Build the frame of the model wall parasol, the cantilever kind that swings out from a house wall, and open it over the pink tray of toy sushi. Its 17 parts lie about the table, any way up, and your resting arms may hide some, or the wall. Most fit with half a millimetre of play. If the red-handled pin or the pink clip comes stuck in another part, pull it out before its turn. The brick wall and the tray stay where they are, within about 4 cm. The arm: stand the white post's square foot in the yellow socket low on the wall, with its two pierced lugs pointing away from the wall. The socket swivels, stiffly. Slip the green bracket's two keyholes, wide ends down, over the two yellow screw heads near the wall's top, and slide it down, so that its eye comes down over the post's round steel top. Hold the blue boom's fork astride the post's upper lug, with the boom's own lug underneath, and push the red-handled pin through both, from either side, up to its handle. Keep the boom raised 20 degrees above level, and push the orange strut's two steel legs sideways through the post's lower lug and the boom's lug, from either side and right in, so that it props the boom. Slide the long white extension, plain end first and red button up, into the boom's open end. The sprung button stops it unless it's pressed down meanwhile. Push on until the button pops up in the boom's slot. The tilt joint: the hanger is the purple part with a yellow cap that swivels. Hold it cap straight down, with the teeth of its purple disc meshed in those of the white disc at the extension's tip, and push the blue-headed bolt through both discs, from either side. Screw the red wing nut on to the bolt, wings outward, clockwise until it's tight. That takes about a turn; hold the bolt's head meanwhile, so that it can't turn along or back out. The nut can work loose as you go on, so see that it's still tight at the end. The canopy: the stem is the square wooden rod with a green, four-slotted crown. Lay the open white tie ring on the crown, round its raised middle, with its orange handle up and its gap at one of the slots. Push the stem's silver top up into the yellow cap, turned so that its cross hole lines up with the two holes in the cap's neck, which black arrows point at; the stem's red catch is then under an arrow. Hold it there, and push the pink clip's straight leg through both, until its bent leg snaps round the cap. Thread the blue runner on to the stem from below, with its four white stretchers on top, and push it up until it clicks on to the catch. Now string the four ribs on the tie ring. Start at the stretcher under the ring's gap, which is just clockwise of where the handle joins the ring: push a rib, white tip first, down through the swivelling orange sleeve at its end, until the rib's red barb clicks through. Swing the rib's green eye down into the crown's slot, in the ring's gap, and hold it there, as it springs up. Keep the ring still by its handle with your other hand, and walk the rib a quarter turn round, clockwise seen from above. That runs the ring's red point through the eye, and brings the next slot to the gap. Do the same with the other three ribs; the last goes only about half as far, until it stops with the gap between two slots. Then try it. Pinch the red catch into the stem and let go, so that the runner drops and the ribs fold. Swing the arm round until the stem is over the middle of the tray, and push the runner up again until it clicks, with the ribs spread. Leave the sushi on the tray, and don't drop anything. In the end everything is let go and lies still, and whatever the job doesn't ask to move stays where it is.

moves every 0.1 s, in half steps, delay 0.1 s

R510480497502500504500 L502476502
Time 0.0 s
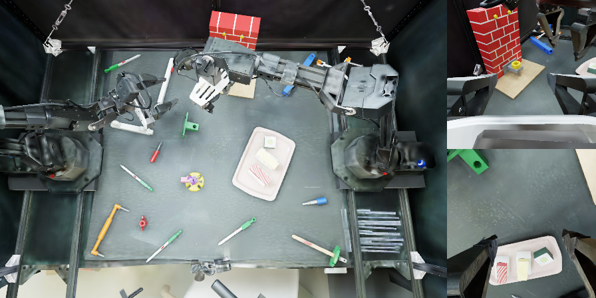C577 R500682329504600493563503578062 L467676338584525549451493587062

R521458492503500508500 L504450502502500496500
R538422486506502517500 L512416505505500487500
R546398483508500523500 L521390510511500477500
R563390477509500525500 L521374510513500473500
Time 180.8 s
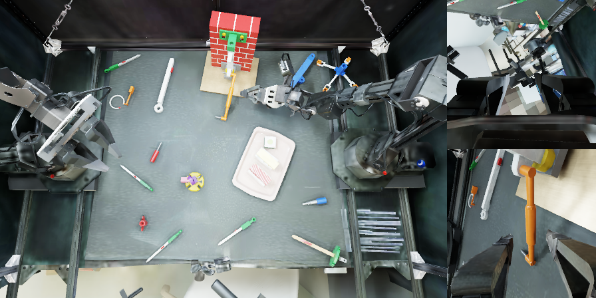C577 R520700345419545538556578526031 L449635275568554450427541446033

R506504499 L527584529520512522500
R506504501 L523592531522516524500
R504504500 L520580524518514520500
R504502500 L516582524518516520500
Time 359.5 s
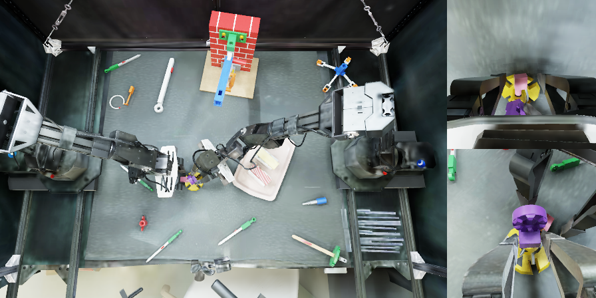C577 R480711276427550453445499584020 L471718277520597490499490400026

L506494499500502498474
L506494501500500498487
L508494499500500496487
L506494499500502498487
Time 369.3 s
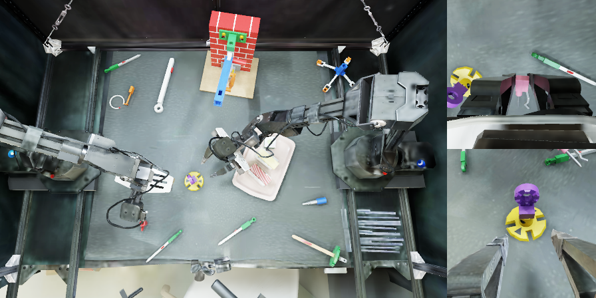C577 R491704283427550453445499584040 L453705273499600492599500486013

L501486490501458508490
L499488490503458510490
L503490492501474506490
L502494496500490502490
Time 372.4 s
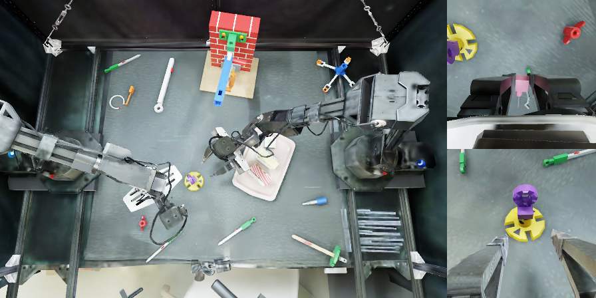C577 R490704283427550453446499584040 L456699267488599495576513564013

R502502498 L526492483509462509490
R502504500 L530492481509462509490
R502504498 L537494478509460509490
L543496474511460507490
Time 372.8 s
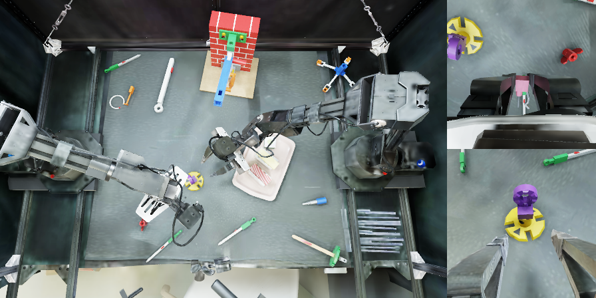C577 R490704283427550453446499584040 L461698264483599497556512582013

L554502470511460507490
L562506466511462507490
L568514463511464507490
L568520463511464507490
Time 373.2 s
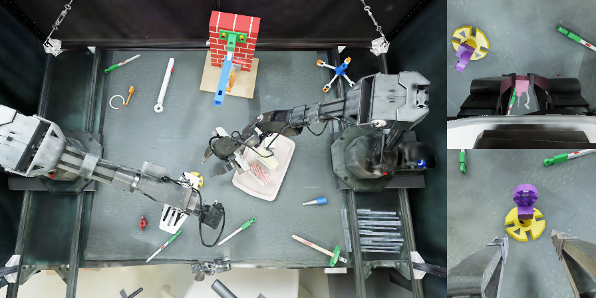C577 R491704283427550453446499584040 L471699258479598498532508594013

L549514473508476505490
L547518475510474503490
L551524473510470503490
L541520478508478503490
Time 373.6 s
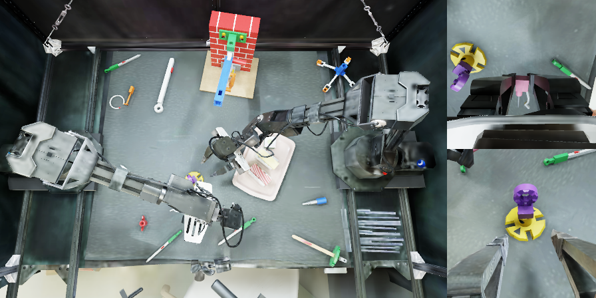C577 R491704283427550453446499584040 L481704252476597500513503599013

L532520483506482501490
L531520489508482501490
L529522491508482501490
L521514496506488501490
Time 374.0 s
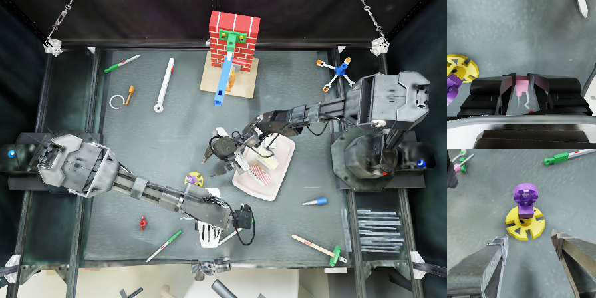C577 R491704283427550453446499584040 L486709249474597501500500600013

L512510501502494498490
L509508507
L507510511
L507510513502496498490
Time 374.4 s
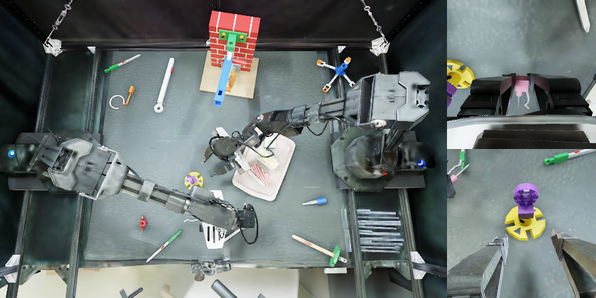C577 R491704283427550453446499584040 L487712249474597501498499600013

L506510515
L504510517
L506508521502496500490
L504504519
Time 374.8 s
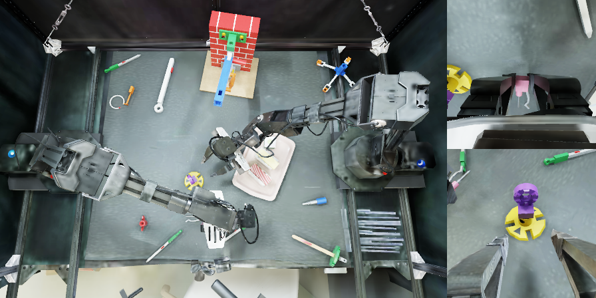C577 R491704283427550453446499584040 L488714249474597501497499600013

L504498519
L504496517
L504494515
L504494515
L504492515
L504494515
L505492513
L505494513
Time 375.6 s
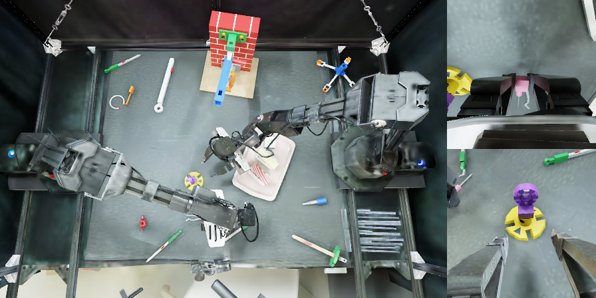C577 R491704283427550453446499584040 L488715250473596501497498600013

L503494510
L503494510
L503496510
L503492510
L503492510
L503494510
L503492510
L503492508
L501494508
L502494504
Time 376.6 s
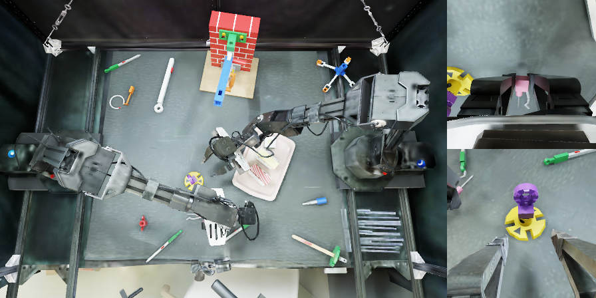C577 R491704283427550453446499584040 L488715250474596501496498600013

L502492502
L502492502
L502494502
L502492502
L502492502
L502492500
L502500504
L499506506
L501510508
L501512508
L501514508500498500490
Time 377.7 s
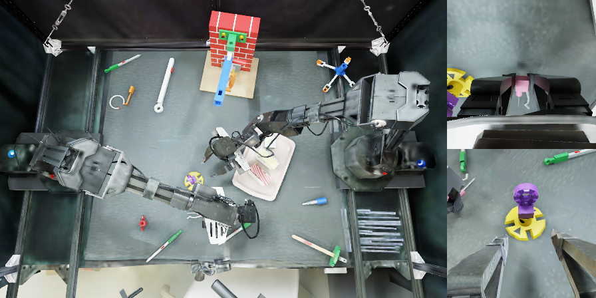C577 R491704283427550453446499584040 L488716252474597501495498600013

L499518508
L499520508
L498522504
L494526503
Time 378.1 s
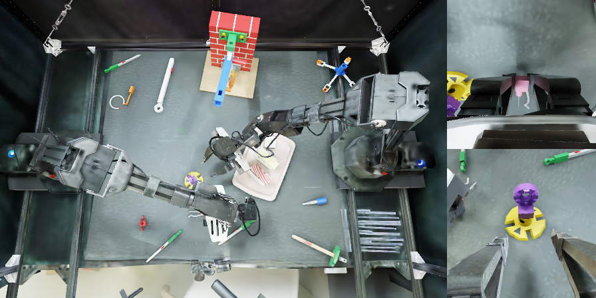C577 R491704283427550453446499584040 L489717252475597500494498600013

L494528501
L494530503
L494528503
L494528503
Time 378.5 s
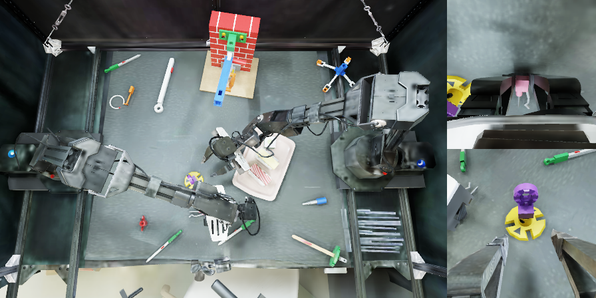C577 R491704283427550453446499584040 L489719252475597500494498600013

L494522503
L500500500500500500490
L500500500
L500500498
hold
L500500498500500500521
L500500500500500500521
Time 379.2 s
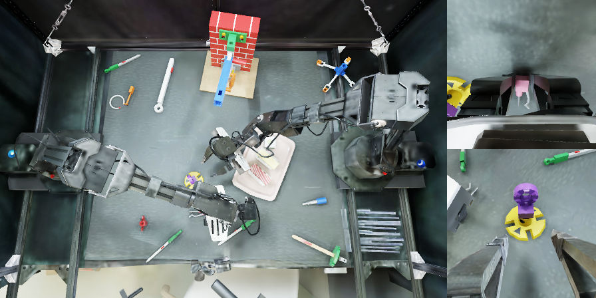C577 R491704283427550453446499584040 L489720252475597500494498600016

L500500498500500500517
hold
hold
hold
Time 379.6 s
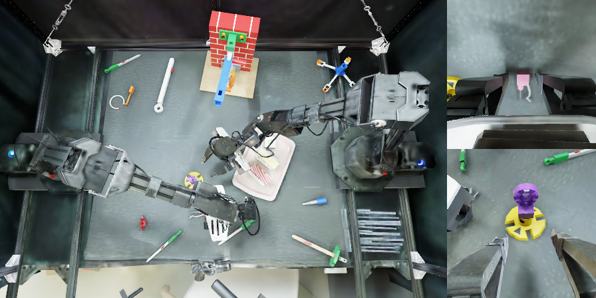C577 R491704283427550453446499584040 L489720253475597500494498600033

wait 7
R505478513508504505500
R510454523515508510500
R514432536521512512500
R520422542523514514500
R522430541523514512500
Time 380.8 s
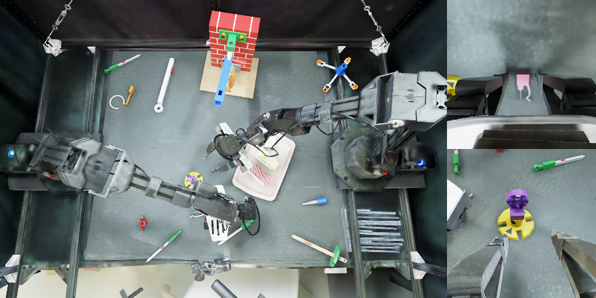C577 R493696287422550462450487585041 L489719252475597500494498600033

R527430545521516512500
R531432546521516510500
R535430550523518511500
R524452537515512508500
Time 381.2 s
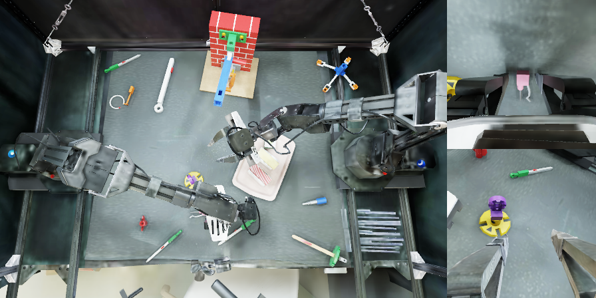C577 R497684294416548475458472586041 L489719252475597500494498600033

R529456533515512508500 L504486498
R536452538517514508500 L508474499
R543440545521518510500 L510464499
R531458533513514507500 L508474499
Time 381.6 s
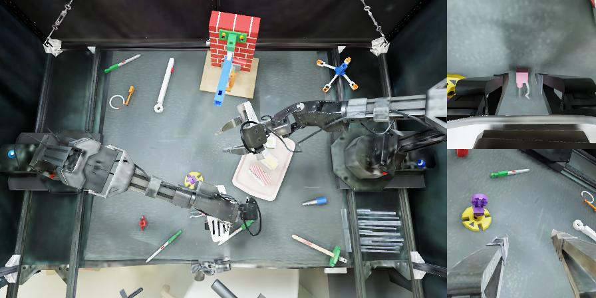C577 R502675300412546486466460585041 L491716252475597500494498600033

R541444534515516512500 L512448499
R554428540517520514500 L520420502
R560400537516520522500 L518400524500496498500
R560390526513516528500 L515394546501490494500
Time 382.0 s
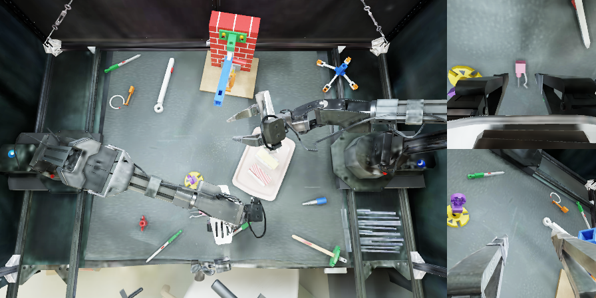C577 R510661305407537498478449583041 L492706252474597501494497600033

R551386511509510531500 L506400577503480490500
R544386499505506533500 L497406600503474488500
R531402489499500528500 L483428599505474488506
R522416484495496524500 L477446588505476490506
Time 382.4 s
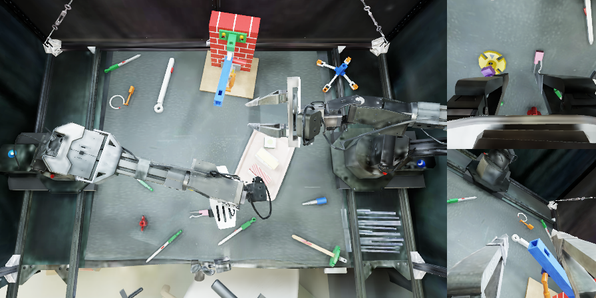C577 R518640305402518503492442581041 L493691266479598499481496598035

R516424482496494522500 L474458576505480492500
R507448489496496516500 L479470548502488496500
R506440485496494518500 L474474552502486496500
R506432481494492519500 L468476559505484494500
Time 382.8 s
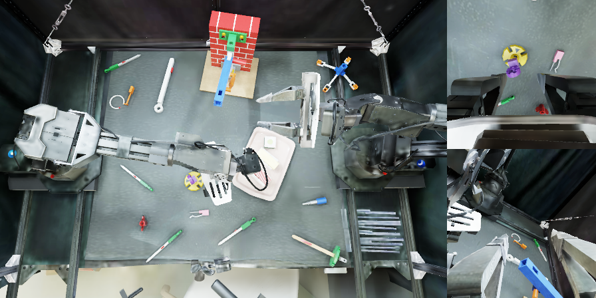C577 R521631302400507499495444582041 L489686276483598499471496596038

R511418473493490523500 L462470570505480492500
R504444482494492515500 L472476553505486494500
R506442479494490515500 L468482551504486496507
R509436473494488517500 L460486556504484496507
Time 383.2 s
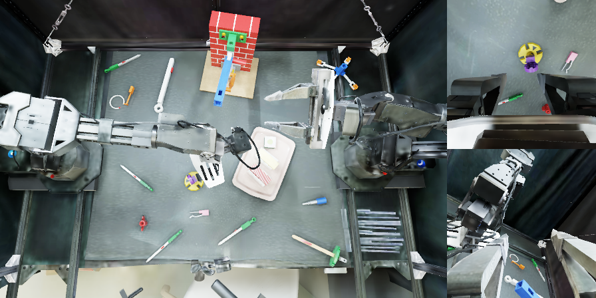C577 R523620298400495493497445583041 L484681285486599500462495592041

R514422467494484519500 L451482565505480494500
R507446477495488513500 L464488553504484496500
R509446475495488513500 L464494553504484496500
R513438473494488515500 L458498556504482496500
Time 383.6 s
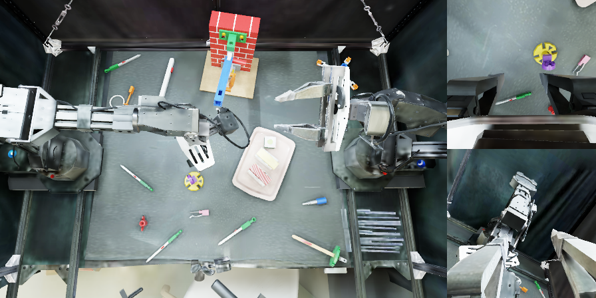C577 R526610293402485486496446584041 L478679294490599501453494588045

R520426466494484519500 L453496567507478495500
R512446477495488513500 L464498554504482496500
R515448475495486513500 L466506555504482496500
R519444472492484515500 L462512558506480497500
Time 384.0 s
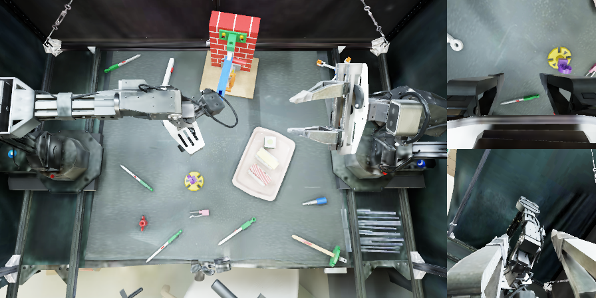C577 R529600288406475478494447585041 L472677303493600502443494582045

R528432467494482517500 L458514572509476495500
R516450480495488512500 L468510555506482497500
R518454478495488512500 L472516553504482496500
R525446473497486514500 L474520560506478497500
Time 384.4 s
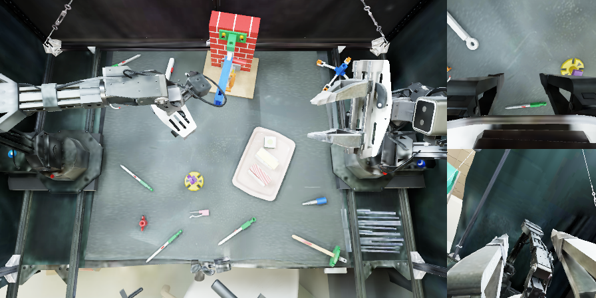C577 R534590283411466471492448585041 L467678313497600505434494575045

R536436468494482517500 L470524573509474495500
R522454478495486512500 L476520554506482499500
R522460480497486510500 L480524556506482499500
R527454477497486512500 L483528565506480497500
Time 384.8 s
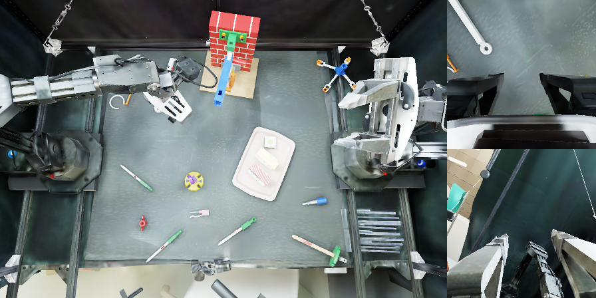C577 R541581277417457463489448585041 L464680323500600509425494565045

R533448473497484514500 L482532578506476497500
R520464484495490508500 L483536585506474497500
R503482494496494502500 L487544583506476499500
R492496501 L492548580506478499500
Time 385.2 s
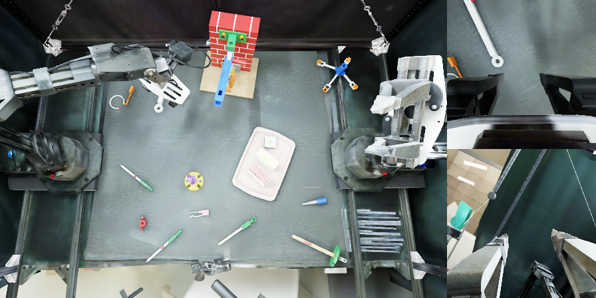C577 R546575274423452458488447584041 L463684336503599513415496553045

R487498505 L490548579506478499500
R487498505 L487546581506480499500
R487498507 L485546581506480499500
R487498507 L484546579506480499500
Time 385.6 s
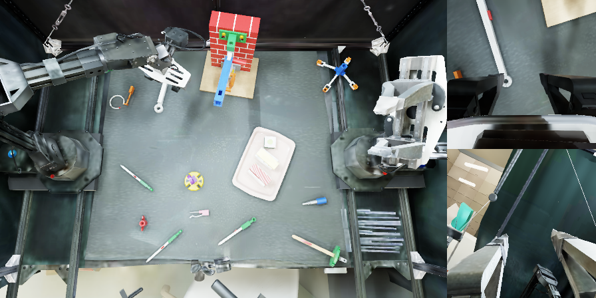C577 R547575273423452458487447584041 L462690350504598518409496542045

R487498507 L482546578506480499500
R487500505 L482544578506482499500
R487498507 L480548574506482499500
R487502507 L479546566506484499500
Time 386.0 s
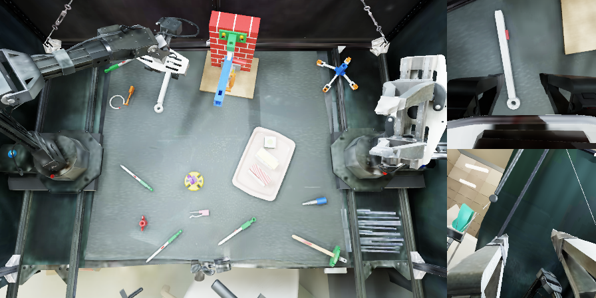C577 R547574273424451458487448584041 L459697362503598521405497530045

R485504506 L480542554504488498500
R485504506 L481536544504492500500
R485504506 L487526527
R485504506 L490526517502496502500
